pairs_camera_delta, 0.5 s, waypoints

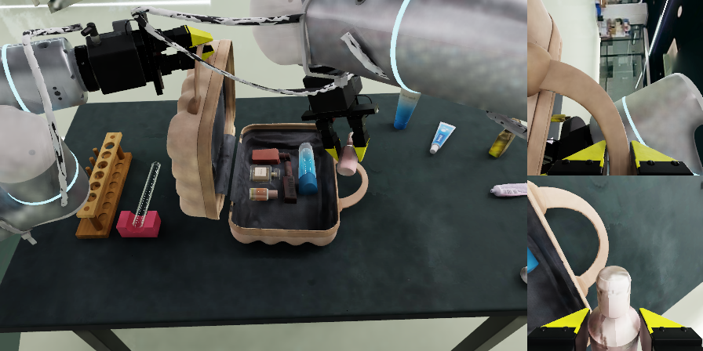R 160 -41 718, 34 81 48, 82 -1 -57, 35. L -94 -207 604, 94 -27 23, 0 -64 -77, 14. Camera 699, -3 -65 -76

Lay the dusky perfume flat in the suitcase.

R: position x=-65 y=+91 z=+57 rotation rx=-9.0 ry=-30.7 rz=+4.5 grip=-35 | L: position x=+0 y=+0 z=+0 rotation rx=+0.0 ry=+0.0 rz=+0.0 grip=-14
